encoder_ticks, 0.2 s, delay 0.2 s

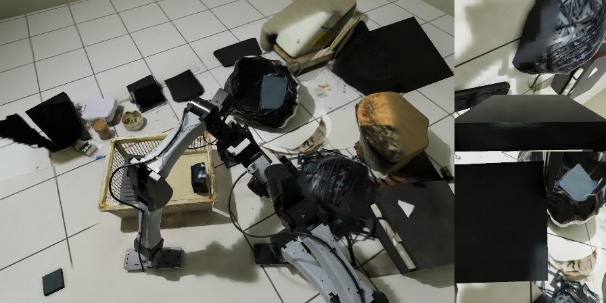R joints 30 32 46 -45 21 -26, 217 -175 262, 87 9 -48, 37 -75 54, 97. L joints -37 114 121 -79 40 -61, 278 -110 260, -20 -65 -73, 37 -74 56, 83. Camera -181 -49 972, 55 0 -84, -3 -100 -2
2385,2407,2567,1533,2283,1754,97,1631,3350,3425,1144,2503,1358,83

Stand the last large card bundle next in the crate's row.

1948,2587,2726,1363,1913,1657,98,1741,3323,3462,1089,2458,1787,68
